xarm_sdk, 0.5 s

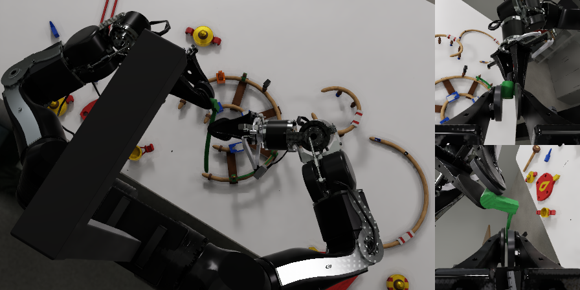R 236 25 226, -48 83 -28, 32 -13 -94, 3. L 272 62 257, -11 -90 -43, -84 -14 52, 17. Camera 38 -107 1193, 18 11 -98, 53 -85 0
right.set_servo_cartesian([235.9, 24.9, 225.5, -106.6, -11.5, 33.2])
right.set_gripper_position(33)
left.set_servo_cartesian([272.3, 61.6, 256.7, 129.3, -47.9, -38.2])
left.set_gripper_position(167)

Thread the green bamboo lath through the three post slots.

right.set_servo_cartesian([235.2, 23.5, 225.1, -106.7, -11.5, 33.4])
right.set_gripper_position(263)
left.set_servo_cartesian([271.3, 60.4, 255.6, 129.4, -47.9, -38.7])
left.set_gripper_position(0)
